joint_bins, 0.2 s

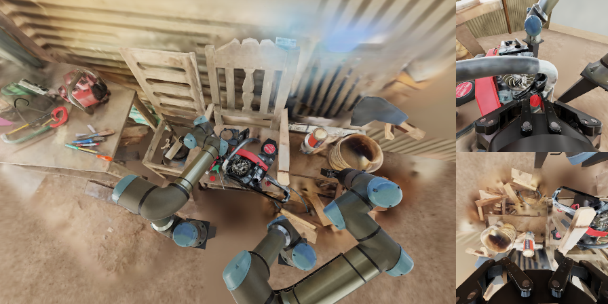R joints 44 -127 110 -95 -71 -40, 372 -369 420, 48 -1 -88, 2 100 0, 87. L joints 75 -76 102 -95 -125 -55, 446 160 165, -44 -47 -76, -73 69 0, 24. Camera 81 3 1206, 38 13 -92, 16 -98 -8

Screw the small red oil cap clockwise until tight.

128 128 128 128 128 128 254 123 135 115 147 137 153 0
